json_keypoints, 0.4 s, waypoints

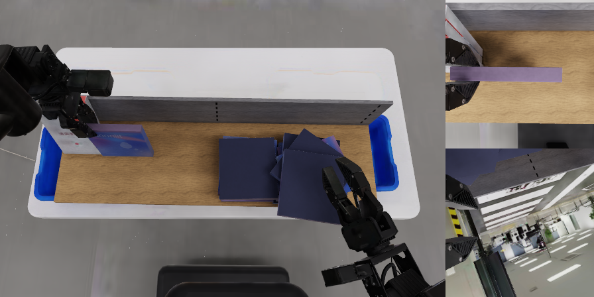R 331 -218 365, 93 35 -7, 20 -34 92, 38. L 444 331 262, -12 -10 -99, -99 0 12, 18. Camera 165 3 1002, 30 1 -95, 2 -100 0
{"right": {"points": [218.9, -259.8, 374.3, 325.0, -207.6, 338.7, 336.8, -227.6, 392.1]}, "left": {"points": [458.2, 343.0, 380.4, 425.1, 331.4, 264.1, 463.3, 331.4, 259.6]}}

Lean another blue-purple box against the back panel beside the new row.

{"right": {"points": [96.3, -327.7, 324.9, 195.4, -260.3, 295.7, 198.6, -264.7, 353.0]}, "left": {"points": [458.2, 343.2, 380.4, 434.3, 331.4, 263.0, 454.1, 331.4, 260.6]}}
